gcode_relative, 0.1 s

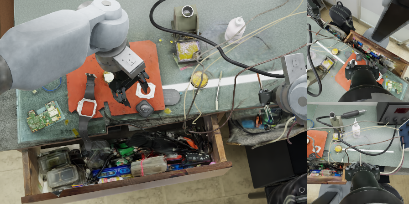R 411 -367 67, 32 2 -95, 3 -100 -1, 10. L 446 -40 77, -26 -18 -95, -57 82 0, 53. Camera 134 -34 1132, 27 -4 -96, -15 -99 0

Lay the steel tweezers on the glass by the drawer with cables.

T1 G91 G1 X11.7 Y-0.9 Z-9.2 A0.0 B0.1 C-0.1 S0.0
T2 G91 G1 X-2.6 Y-2.4 Z-1.9 A-0.1 B0.2 C-0.3 S53.2
